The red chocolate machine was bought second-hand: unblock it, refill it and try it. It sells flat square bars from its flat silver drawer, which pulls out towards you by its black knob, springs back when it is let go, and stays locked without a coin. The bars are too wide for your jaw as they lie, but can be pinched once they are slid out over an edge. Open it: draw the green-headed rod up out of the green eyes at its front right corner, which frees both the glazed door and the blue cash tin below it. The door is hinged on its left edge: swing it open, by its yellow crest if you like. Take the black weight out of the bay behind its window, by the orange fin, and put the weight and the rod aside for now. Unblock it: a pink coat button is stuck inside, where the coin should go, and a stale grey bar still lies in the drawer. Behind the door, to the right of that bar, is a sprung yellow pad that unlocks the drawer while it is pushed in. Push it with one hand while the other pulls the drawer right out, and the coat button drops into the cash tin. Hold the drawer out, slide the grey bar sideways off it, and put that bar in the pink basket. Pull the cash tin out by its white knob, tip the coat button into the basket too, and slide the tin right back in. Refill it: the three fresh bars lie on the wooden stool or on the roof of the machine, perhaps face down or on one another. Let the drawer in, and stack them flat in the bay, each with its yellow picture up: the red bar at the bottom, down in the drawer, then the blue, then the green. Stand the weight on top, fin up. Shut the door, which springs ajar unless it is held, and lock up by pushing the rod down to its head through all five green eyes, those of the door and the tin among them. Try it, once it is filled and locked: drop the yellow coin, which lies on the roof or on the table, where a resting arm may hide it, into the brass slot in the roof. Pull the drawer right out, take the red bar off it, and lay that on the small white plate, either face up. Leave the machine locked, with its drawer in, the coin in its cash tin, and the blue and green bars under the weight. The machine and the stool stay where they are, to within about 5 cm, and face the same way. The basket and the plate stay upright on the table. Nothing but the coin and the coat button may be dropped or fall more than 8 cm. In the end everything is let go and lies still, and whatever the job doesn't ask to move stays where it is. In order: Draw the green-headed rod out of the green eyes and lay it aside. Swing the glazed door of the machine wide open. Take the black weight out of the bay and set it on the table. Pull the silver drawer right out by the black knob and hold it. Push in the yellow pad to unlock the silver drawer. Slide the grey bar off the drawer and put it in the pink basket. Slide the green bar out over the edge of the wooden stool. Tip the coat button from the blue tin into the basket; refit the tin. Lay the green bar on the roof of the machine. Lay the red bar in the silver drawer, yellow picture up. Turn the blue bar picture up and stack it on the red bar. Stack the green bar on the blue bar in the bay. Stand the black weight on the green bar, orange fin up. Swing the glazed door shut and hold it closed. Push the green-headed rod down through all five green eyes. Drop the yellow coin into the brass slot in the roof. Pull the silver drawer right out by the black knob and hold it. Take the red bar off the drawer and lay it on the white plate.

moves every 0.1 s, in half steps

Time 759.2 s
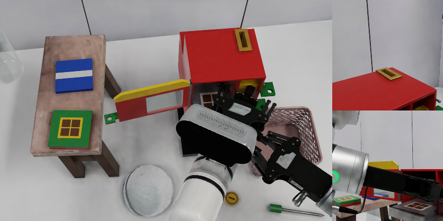C562 R535653318424503565565500576018e606615224 L537642337542526587590500456000e452613248

R506500434 L496502502
R504500446 L497494477502498502540e490490515
R503500460 L498486451502500504540e485492506
R501500478 L488486448506510515539
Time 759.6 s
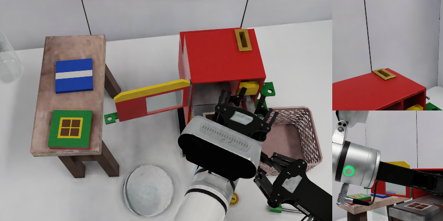C562 R536653309424503565565500576018e606614217 L537640333542526587590502457028e451612249

R499500490 L471496456509514525520
R498500496 L466504466508514531507
R498500496 L474502467508516531500
R498500496 L479500469508518531500
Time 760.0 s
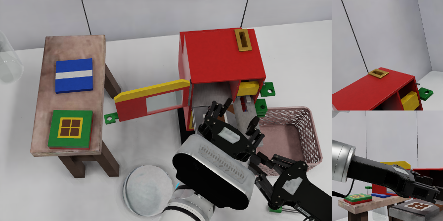C562 R536653308424503565565500576018e606614216 L530640324546530584581526447047e441608250

L483500472508516531500e470486499
L487500476508516531500e479490493
Re511496505 L491506477507514529500
Re513496506 L492506481506516531500
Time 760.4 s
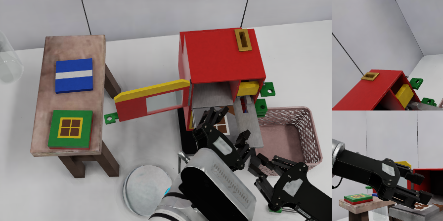C562 R536653308424503565565500576018e607613216 L528640320547534581568545442047e436605250

L496504479506516531500
L496502485508516531500e493488509
L500506484506516531500e496494504
L498510486505516529500
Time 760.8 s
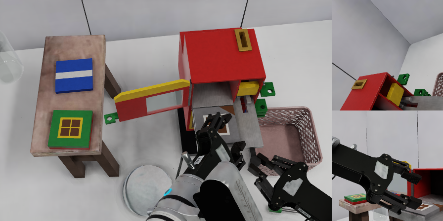C562 R536653308424503565565500576018e607613217 L527641316548542577544565438047e435601254

L500510486506516531500
L501510488508518531500
L505510489507518529500e504490515
L501512492508518531500e505496509
